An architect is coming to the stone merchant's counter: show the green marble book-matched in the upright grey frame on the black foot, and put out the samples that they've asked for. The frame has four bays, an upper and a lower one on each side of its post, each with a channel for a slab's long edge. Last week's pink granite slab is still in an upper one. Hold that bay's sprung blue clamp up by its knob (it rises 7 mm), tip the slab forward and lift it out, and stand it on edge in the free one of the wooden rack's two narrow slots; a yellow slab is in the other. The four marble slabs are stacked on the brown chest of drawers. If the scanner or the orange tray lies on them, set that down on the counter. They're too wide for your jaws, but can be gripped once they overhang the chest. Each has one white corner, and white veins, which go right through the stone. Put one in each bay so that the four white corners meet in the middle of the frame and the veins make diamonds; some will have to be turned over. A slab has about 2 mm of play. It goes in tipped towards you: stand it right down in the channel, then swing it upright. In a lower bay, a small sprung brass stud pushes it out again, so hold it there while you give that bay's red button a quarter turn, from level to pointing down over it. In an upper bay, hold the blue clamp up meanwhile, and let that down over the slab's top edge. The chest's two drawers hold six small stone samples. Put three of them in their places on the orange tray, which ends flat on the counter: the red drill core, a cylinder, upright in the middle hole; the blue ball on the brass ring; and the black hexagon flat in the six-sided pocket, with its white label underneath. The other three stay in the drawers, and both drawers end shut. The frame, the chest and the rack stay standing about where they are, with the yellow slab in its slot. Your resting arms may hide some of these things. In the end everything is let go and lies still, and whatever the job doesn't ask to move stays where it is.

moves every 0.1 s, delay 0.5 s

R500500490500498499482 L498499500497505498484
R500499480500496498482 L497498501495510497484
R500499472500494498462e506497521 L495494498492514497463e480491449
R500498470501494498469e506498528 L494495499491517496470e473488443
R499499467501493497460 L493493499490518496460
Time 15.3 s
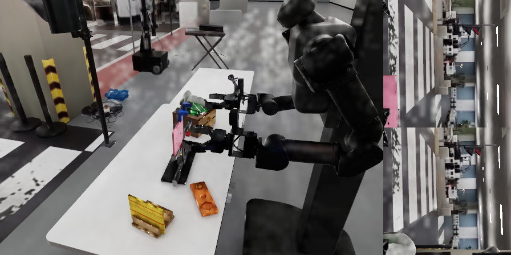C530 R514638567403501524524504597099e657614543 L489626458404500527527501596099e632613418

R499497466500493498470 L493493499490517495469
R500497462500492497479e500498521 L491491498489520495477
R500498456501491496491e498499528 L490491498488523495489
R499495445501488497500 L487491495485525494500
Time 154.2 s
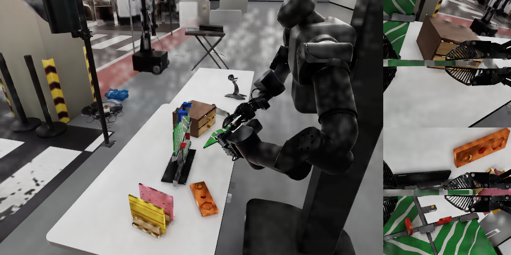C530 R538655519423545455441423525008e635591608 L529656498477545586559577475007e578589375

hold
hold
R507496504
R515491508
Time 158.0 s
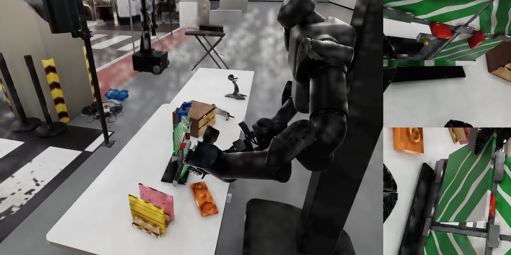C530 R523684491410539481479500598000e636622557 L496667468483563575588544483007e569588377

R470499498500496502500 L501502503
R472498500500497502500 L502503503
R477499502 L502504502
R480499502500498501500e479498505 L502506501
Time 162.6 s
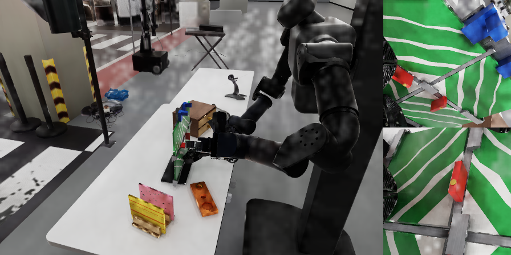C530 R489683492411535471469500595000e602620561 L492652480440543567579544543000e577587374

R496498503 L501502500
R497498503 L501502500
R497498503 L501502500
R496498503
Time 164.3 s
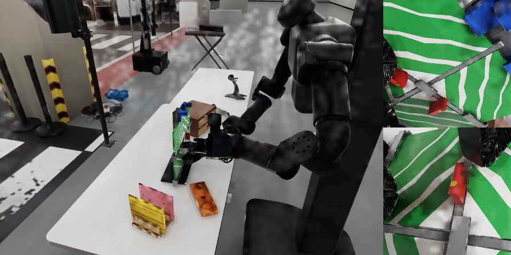C530 R488683492411535470468501595000e602620560 L489657485440543567579543543000e575594379

R497498503 L500509504
R497498503 L501505504
R496498503 L501503504
R496498503 L500503506
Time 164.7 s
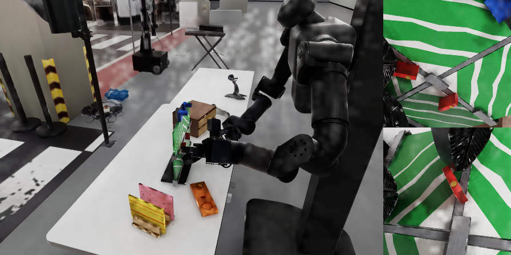C530 R488683492411535470468501595000e602620560 L489662485440543567579543543000e576597382

R497498503 L500502505
R497498503 L500501505
R496498503 L500502506
R496498503 L500501505
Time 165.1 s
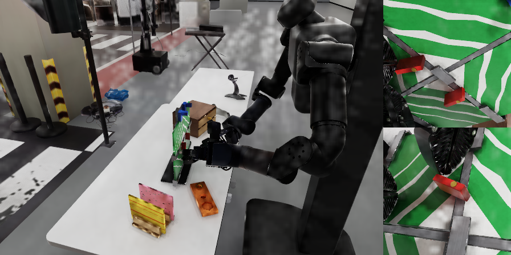C530 R488683492411535470468501595000e602620560 L489666486440544567579543543000e576600384

R497498503 L500499503
R497498503 L499498501
R496498503 L499498501
R496498503 L499498501
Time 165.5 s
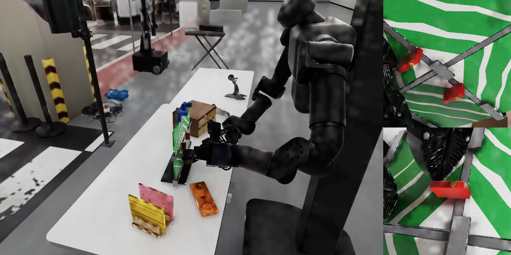C530 R488683492411535470468501595000e602620560 L490668488440544567579543543000e576601385

R497498503 L499498501
R497498503 L499498501
R496498503 L499498501
R496498503 L499498501
R497498503 L499498501
R497498503 L499498501
R496498503
R496498503
R497498503
R497498502
R497498502
R507494506 L506496493
R517490509 L512493485
R535488514500501499500 L524489474500501498500
R548487516500502498500 L533495463498500496500
R545493526499506497514 L543494473498502488500
R536498535498510496509 L552493487498504479500
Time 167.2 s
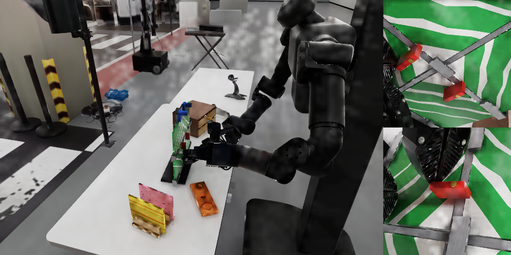C530 R488682492411535471469500595000e603620562 L490668489440544567579543543000e576600385

R528502543499512495530 L549490497499505478500
R524502544499513495524 L545492501499505479500
R524503546499514495518 L537496500498504482500
R526503548499515495507 L530497499498504485500
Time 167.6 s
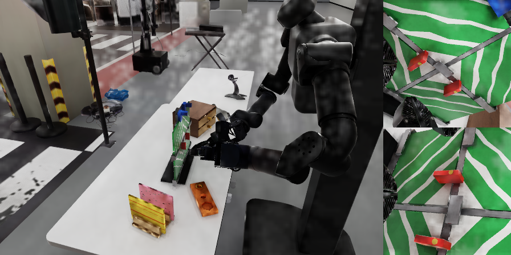C530 R500677501410535476474500596001e612619572 L499662480442545568581539543000e579590376

R526503550499515495500 L521499497499502490500
R526503550498515495500 L514501496498501493500
R526504552499516494500 L509505495498501495500
R526504551499516494500e524490508 L504504496
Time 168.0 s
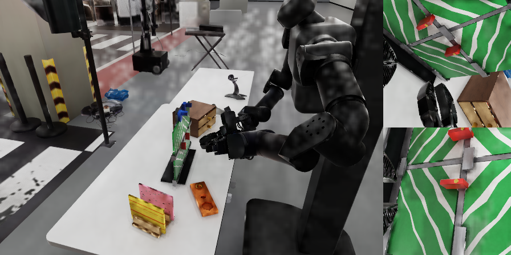C530 R509677517409540490489501599025e622616580 L516657479460557571591516539000e578577369

R525502551499516495500e523490507 L501505495
R526503552499516495500 L501506494
R523503548499514495500 L501506494
R521503543499513496500 L501506494
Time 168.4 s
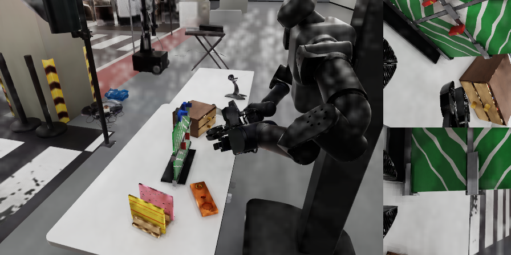C530 R519678541412547512515503599032e632612587 L526655481472563573594500535000e576572367

R518502535499511497500 L501505496
R516502529499509497500 L501504497
R511502520500506497500 L501502498
R509501514500504498500
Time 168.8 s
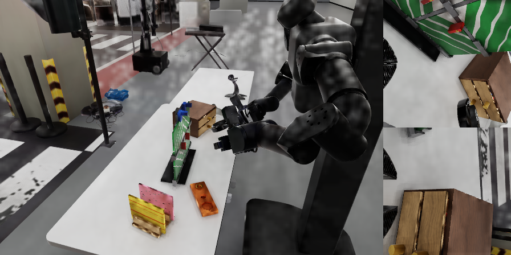C530 R529678562421553531538502593032e639608590 L526654481473563573594500535000e576572367

R506502506
R504502501
R502502498
R502502498
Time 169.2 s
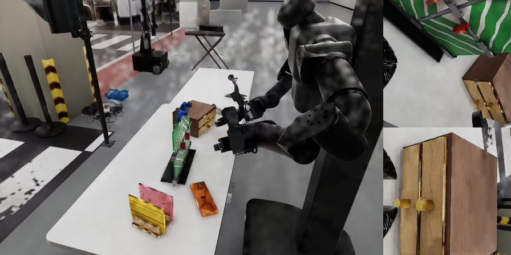C530 R534679576428556542551501586032e642604593 L526656480473564572594500535000e576572367

R502502498
R502502498
R502502499
R502502499
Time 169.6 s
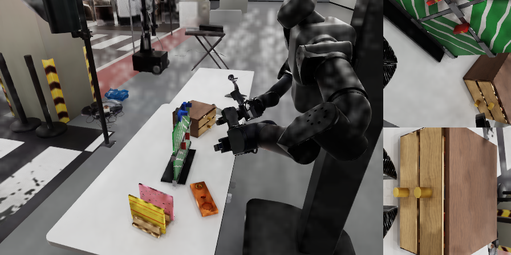C530 R536679580431557544554500584032e643603594 L526656479473564572594500535000e576572367

R501501499
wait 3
R491501505
R482501510
R474499516
R471498517
R476499515
R482498511
R491499506500501500469
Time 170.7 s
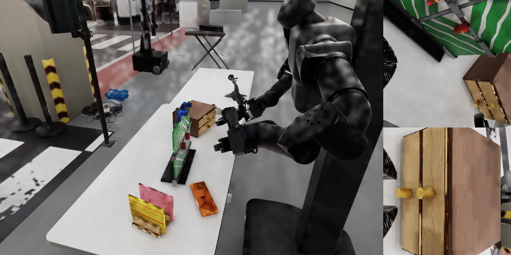C530 R535680580431558543553500585032e642604594 L526656479473564572594500535000e576572367

R495498503500500500469
R498499501500500501478
R497498499500500501485
R497498499500500501485
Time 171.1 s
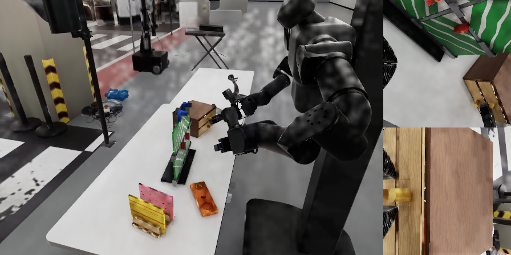C530 R526680585431558544553500585032e637605595 L526656479473564572594500535000e576572367

R497498499500500500485
R497498499
R497498499
R497498499
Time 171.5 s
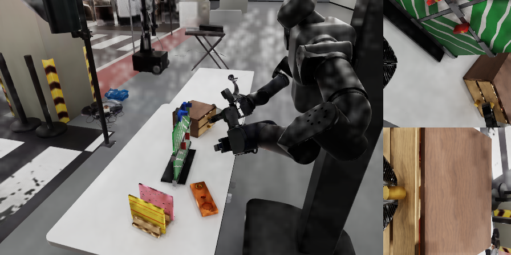C530 R525680587431558544554500584016e636605595 L526656479473564572594500535000e576572367

R497498499
R497498499
R497498499
R497498499
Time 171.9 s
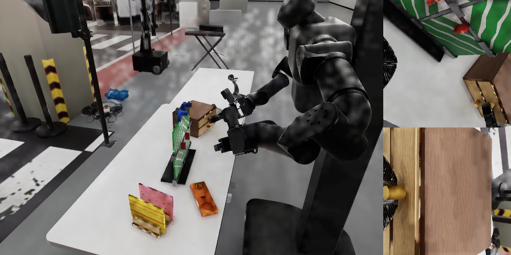C530 R525680587432558545554499584016e636605595 L526656479473564572594500535000e576572367

R497498499
R497498499
R497498499
R497498499
R497498499
R497498499
R499498498
R501498497
R505498494
R510498491
R514498488
R516498487
R519498485
R520499484
R521499484
R521498484
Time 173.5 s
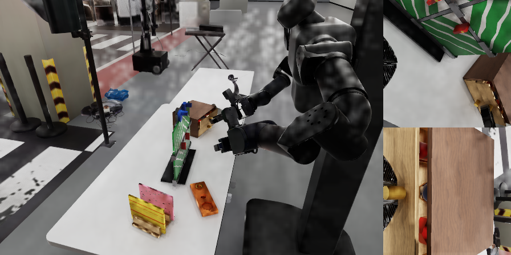C530 R527680585432558545554499584016e637605595 L526656479473564572594500535000e576572367

R520498484
R519499486
R516499488
R513499489
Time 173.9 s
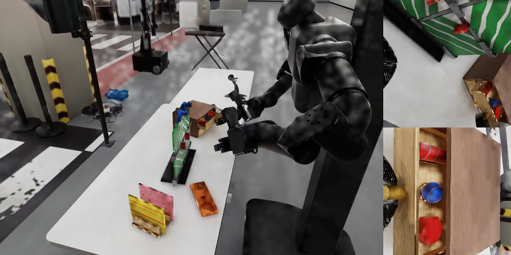C530 R536680580432558545554499584016e642604594 L526656479473564572594500535000e576572367

R509498492
R506498494
R502498496
R500498498
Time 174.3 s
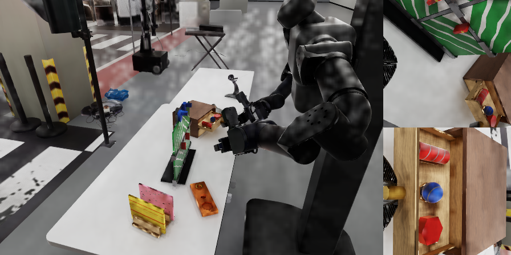C530 R543680575432558545554499584016e646603593 L526656479473564572594500535000e576572367

R500498498
R500498498
R499498498
R499499499
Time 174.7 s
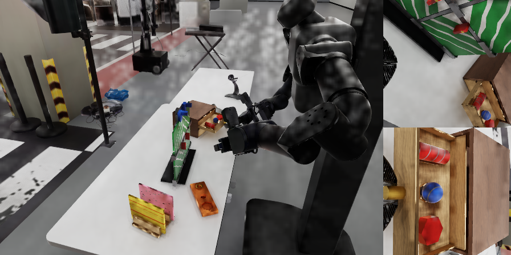C530 R547680573432558544554499584016e648603592 L526656479473564572594500535000e576572367

R499499499
R499499499
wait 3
R499499500500500501514
R499499500500500501510
R500500500500500500507
R502503502
R502503502
R501501502
R501501502
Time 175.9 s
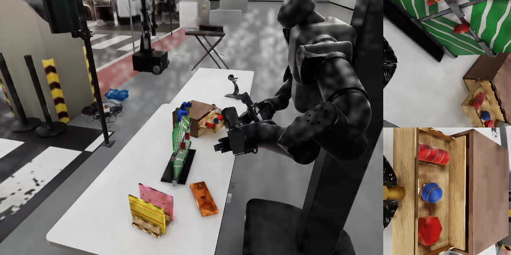C530 R547680572431557544554500584020e648603592 L526656479473564572594500535000e576572367

R502494501500500500506
R502488500500500500506
R502472498500500499505
R503458497
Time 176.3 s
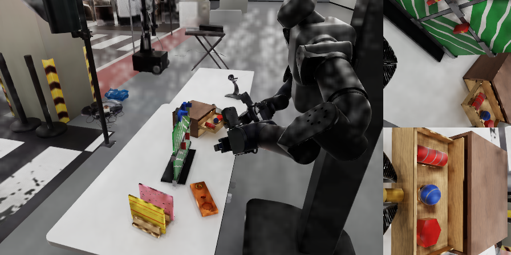C530 R547680571431557544554500584024e648603592 L526656479473564572594500535000e576572367

R497460499497499497500
R494472501494499494500
R490479504496500495500
R490484503497500497500e496495506
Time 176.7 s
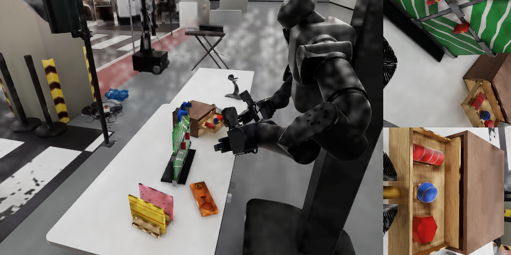C530 R547677572431557544554500584028e649602593 L526656479473564572594500535000e576572367

R493491502498500498516e501498501
R496495502499500499516
R495496503497500496512
R491493506495500493500
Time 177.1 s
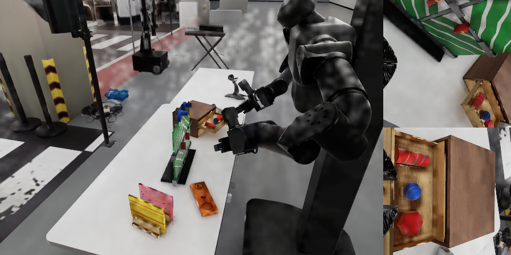C530 R548665572435564542554499584030e647595601 L526656479473564572594500535000e576572367

R481495511493500490500
R477503513492500487500
R476509516493500489500
R478513515494500491500
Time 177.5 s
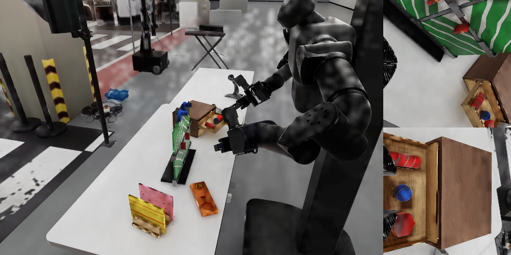C530 R545661573438567540554500584041e646593603 L526656479473564572594500535000e576572367

R485513510496501493500
R488509507497501496500
R495505502
R498502501
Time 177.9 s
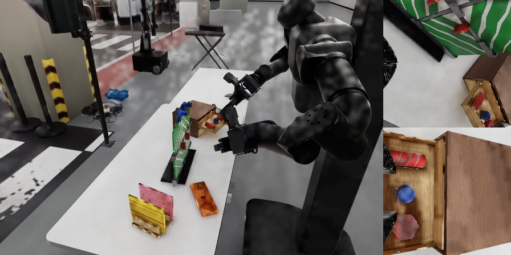C530 R540663576453583530554500584046e637591607 L526656479473564572594500535000e576572367

hold
hold
hold
hold
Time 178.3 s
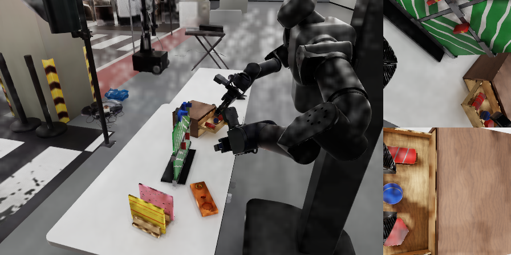C530 R535668580460588526554500584046e631593608 L526656479473564572594500535000e576572367

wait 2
R498509501
R496518502
R497524503
R498525503
R500520502
R501515501
R500507500501500500460
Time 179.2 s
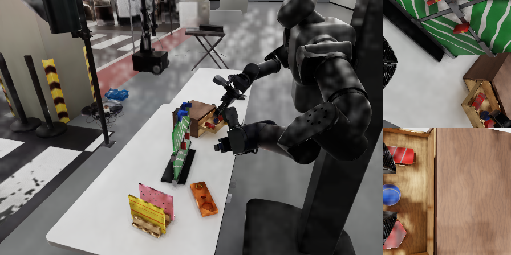C530 R534670580460588525554501584046e630594607 L526656479473564572594500535000e576572367

R500502501501500500460
R500500501500500500465
R500500499499500500472
R500500499499500500472
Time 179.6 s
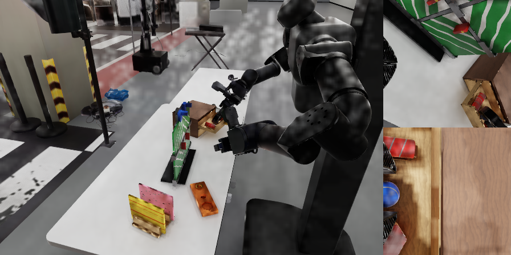C530 R533679580461588525554500584046e629597605 L526656479473564572594500535000e576572367

R501501499500500500472
hold
hold
hold
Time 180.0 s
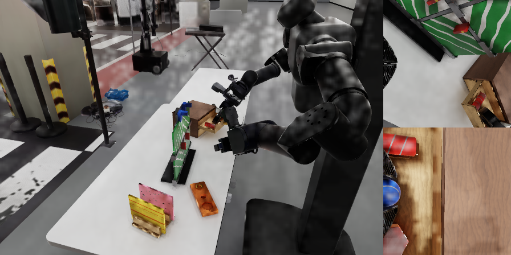C530 R533680581461588526554500584030e629598604 L526656479473564572594500535000e576571367

hold
R501489499 L498500489499499500514
R501478498 L496500478499499500507
R498462500501498501490 L492501460498498500509
R498455498501497502490 L490502448497497499500
R496466482501487504490 L490504441496497498511
R495481465501478505490 L492504441496497498509
R496494453502471506490 L492504444496497499512
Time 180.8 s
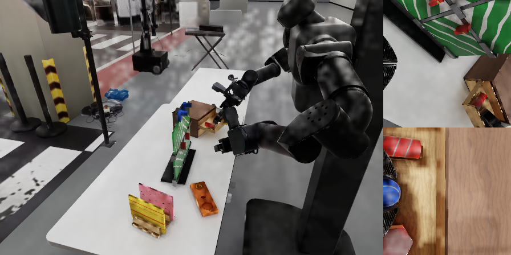C530 R534678579461589525554500584030e630597605 L526655477473565572594500535004e575568366

R495499447502468507490 L493504449496497499509
R496503445501467506490 L494503458497498499509
R494503444500468506490 L495503465498498499506
R491503445500470507490 L496502475499498499506
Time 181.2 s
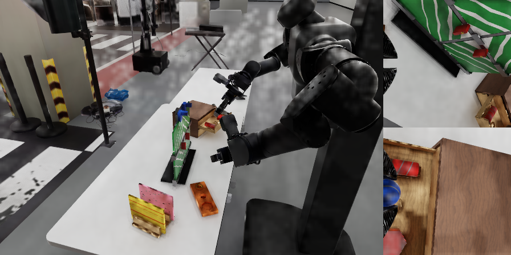C530 R533665573456587519543502590030e629592609 L522655457471567569592500539013e572550364

R489504445500470506490 L497502481
R488506446499471506490 L498500490
R485505448499473506490 L499500495
R484507449499474505490
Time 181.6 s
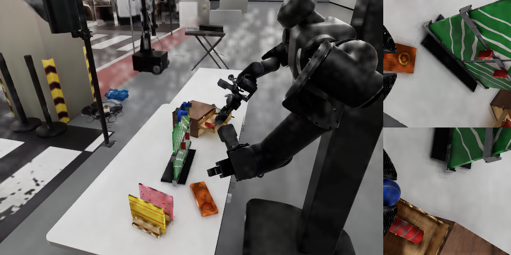C530 R532665551444583496497503600030e626592609 L519656438470570565591500542025e570539365

R482506448498474505490
R481508449498475505490
R480508450497476505490
R479508450497476505490
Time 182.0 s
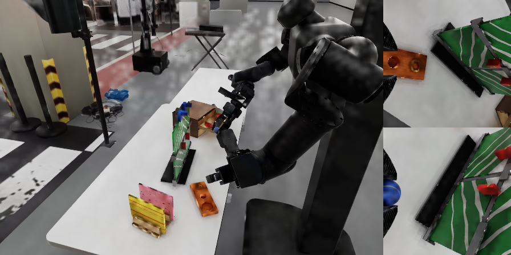C530 R529667529444578472459503591030e619597606 L518656432470570564590500543029e570538366

R478509451498477505490
R478513451499480504490
R477517454499482503490
R477521459500486502490
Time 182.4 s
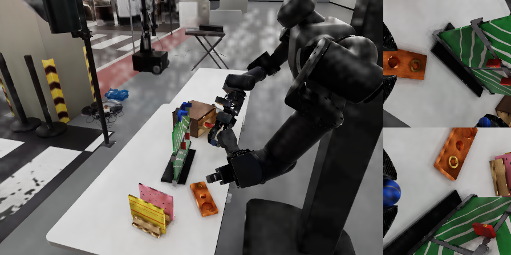C530 R523671503457572446424503565030e603602597 L518656432470570564590500543029e570538366

R477523466501491502490
R481521473501494501490e482504460
R484518479501495501490
R486513486
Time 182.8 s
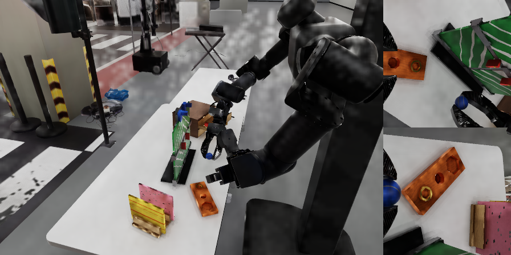C530 R517675481474567431407502536030e587604585 L518656432470570564590500543029e570538366

R489509491501499500490
R493504497
R493500501
R495500503
